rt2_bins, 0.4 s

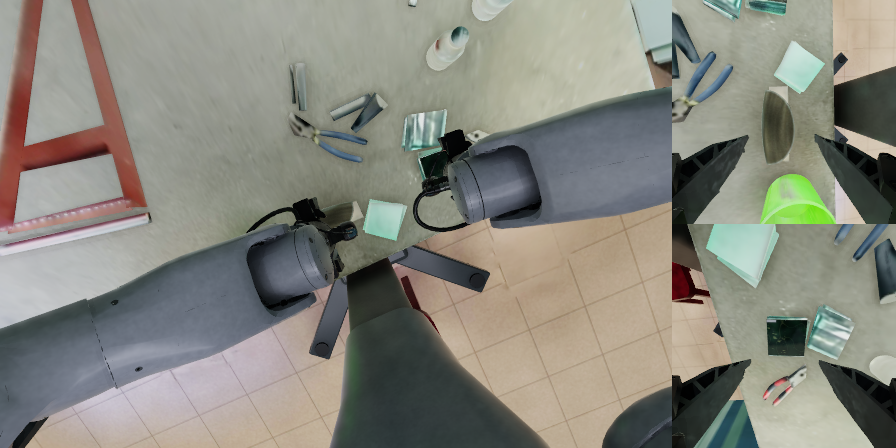R 199 -243 100, -2 -13 -99, 99 -10 -1, 82. L 201 30 107, -9 -12 -99, -100 6 8, 82. Camera 318 -56 756, -17 9 -98, -44 -90 0

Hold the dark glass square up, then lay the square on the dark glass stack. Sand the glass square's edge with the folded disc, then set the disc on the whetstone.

0 128 128 136 128 128 128 0 128 128 136 119 128 129 1
